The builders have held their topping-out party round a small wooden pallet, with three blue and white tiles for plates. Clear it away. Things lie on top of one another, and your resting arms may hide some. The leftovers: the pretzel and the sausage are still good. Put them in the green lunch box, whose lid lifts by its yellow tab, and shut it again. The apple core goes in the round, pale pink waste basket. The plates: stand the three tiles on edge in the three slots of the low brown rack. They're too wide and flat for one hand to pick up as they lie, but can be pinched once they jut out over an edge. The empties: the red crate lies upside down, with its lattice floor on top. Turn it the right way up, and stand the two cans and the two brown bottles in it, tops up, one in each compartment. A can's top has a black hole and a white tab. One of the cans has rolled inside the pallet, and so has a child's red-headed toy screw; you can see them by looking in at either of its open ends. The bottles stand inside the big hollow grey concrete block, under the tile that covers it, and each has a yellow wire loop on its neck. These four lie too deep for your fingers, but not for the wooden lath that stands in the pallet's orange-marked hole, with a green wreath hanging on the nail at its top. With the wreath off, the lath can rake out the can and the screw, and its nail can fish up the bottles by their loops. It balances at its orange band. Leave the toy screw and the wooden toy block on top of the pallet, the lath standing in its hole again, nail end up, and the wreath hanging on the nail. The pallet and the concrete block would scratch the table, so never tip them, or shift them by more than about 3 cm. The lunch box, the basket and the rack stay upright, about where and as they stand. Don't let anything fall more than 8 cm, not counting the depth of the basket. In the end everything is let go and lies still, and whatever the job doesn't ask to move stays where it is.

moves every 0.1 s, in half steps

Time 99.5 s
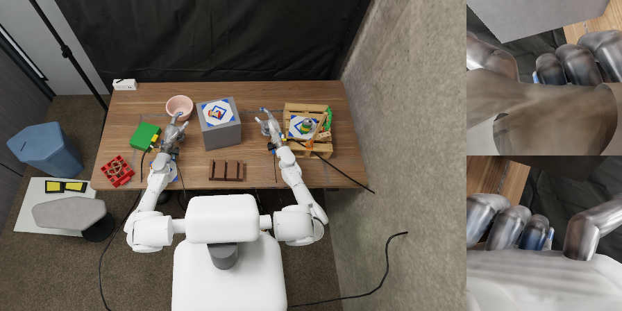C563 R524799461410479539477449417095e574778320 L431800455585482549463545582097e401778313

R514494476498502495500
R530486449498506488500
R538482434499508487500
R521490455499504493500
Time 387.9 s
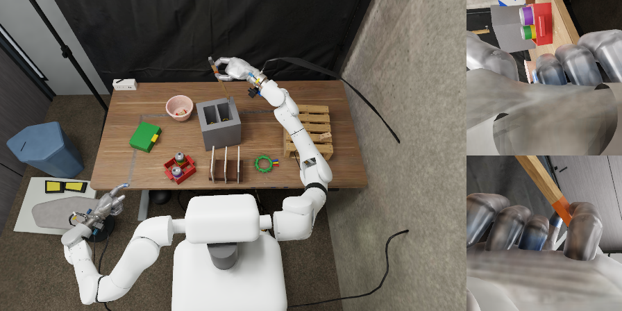C563 R473719461406534492512510401011e573751358 L368808357596494528483565574091e383758256

R441470512475498524492
R445476512477498523492
R468488509486500514492
R477506503490500509492
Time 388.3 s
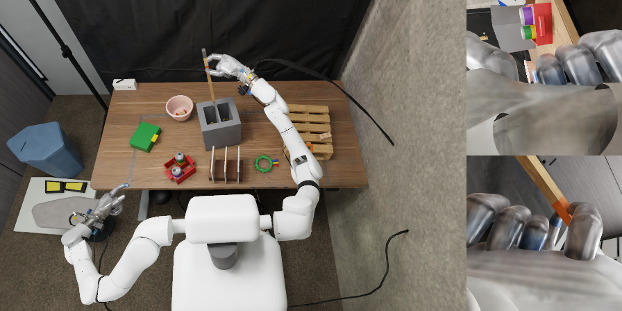C563 R465716463403521488512498401011e565752361 L368808357596494528483565574091e383758256

R480518502492500510492
R483518499493498506492
R492524499
R496520498
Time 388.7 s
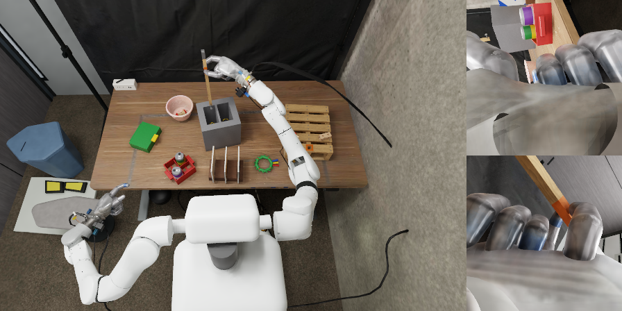C563 R463719463402517487513495401011e564754360 L368808357596494528483565574091e383758256

R495522496
R494522498
R496518498
R496518498
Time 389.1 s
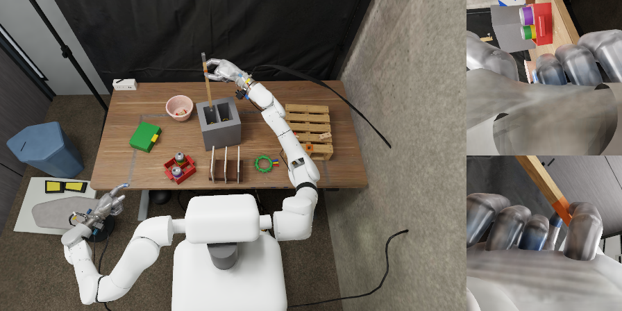C563 R463722463402517487513495401011e564755359 L368808357596494528483565574091e383758256

R495518496
R495516496
R496510498
R496504498
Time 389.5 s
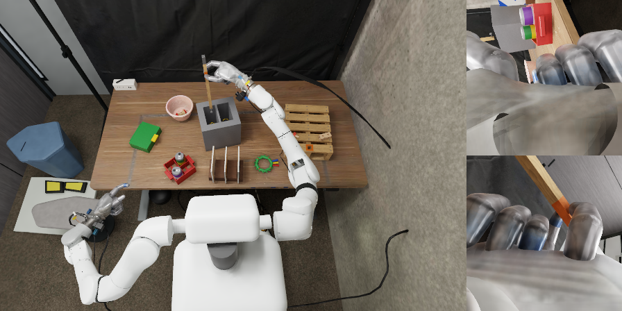C563 R463725463402517487513495401011e564756358 L368808357596494528483565574091e383758256

R496500498
R496500498
R496500498
R496500498
R496500498
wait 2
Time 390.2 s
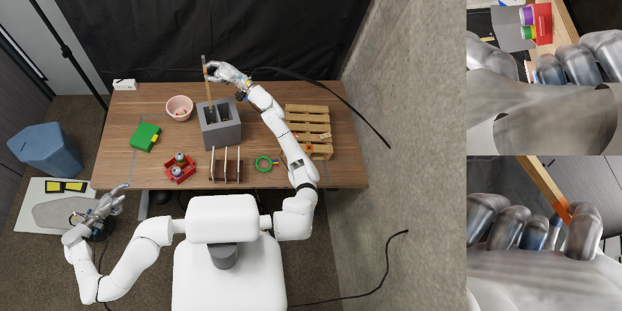C563 R463725463402517486513495401011e563757358 L368808357596494528483565574091e383758256

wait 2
R499530502
R499560502502502501492
R499556502
R499558502
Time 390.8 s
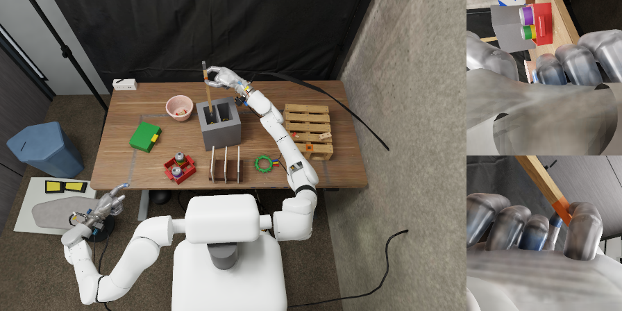C563 R463733463402517487512496401011e563759356 L368808357596494528483565574091e383758256

R500558504
R499570513
R499568519
R499556513
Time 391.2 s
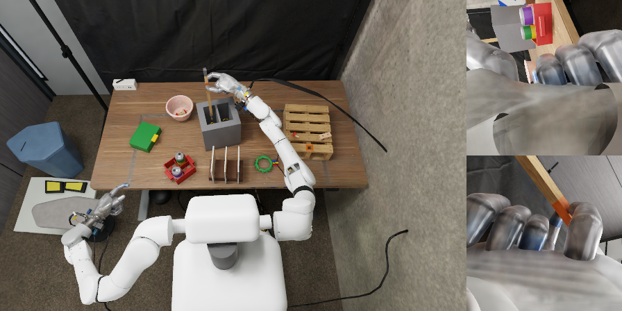C563 R462745465402517487512496401011e560761356 L368808357596494528483565574091e383758256

R501550507
R501544498
R502542494
R502524484
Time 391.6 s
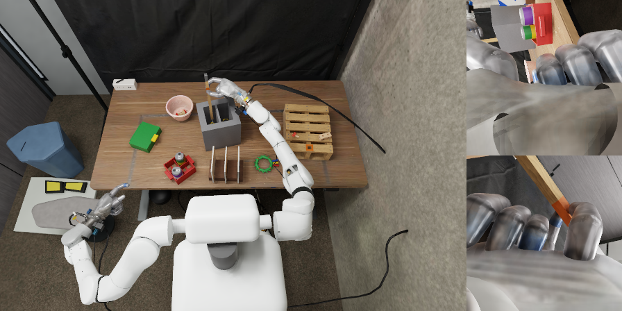C563 R463752465402517487512496401011e559762355 L368808357596494528483565574091e383758256

R504508476
R504498474
R507492477
R505482487
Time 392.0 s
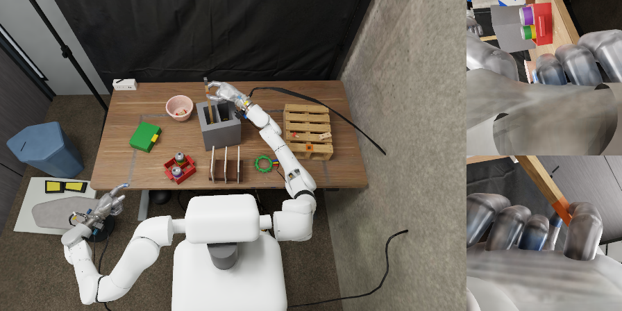C563 R462753460402517487512496401011e562765351 L368808357596494528483565574091e383758256

R506472496
R504464500
R506460502
R504440502
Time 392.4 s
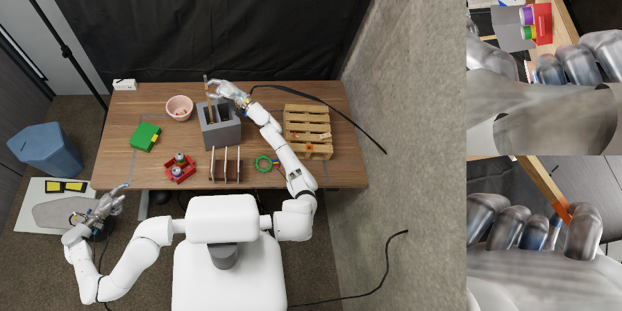C563 R463747460402517487512495401011e563764352 L368808357596494528483565574091e383758256

R504418502
R504402500
R504402500
R504404500
